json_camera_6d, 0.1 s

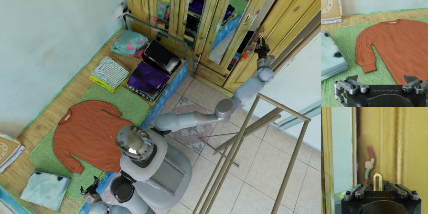R 665 -458 1252, 12 -92 38, 99 11 -5, 19. L -522 526 1351, -53 -30 79, 73 -63 26, 103. Camera 1613, 0 -39 -92
{"right": {"position": [0.665, -0.458, 1.252], "rotation": [-0.005, -0.385, -0.923, 0.993, 0.110, -0.051], "gripper": 0.019}, "left": {"position": [-0.522, 0.526, 1.351], "rotation": [-0.419, -0.719, -0.555, 0.734, -0.628, 0.259], "gripper": 0.103}}

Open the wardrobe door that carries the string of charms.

{"right": {"position": [0.664, -0.457, 1.252], "rotation": [0.002, -0.379, -0.925, 0.994, 0.103, -0.040], "gripper": 0.030}, "left": {"position": [-0.522, 0.526, 1.351], "rotation": [-0.419, -0.719, -0.555, 0.734, -0.628, 0.259], "gripper": 0.103}}
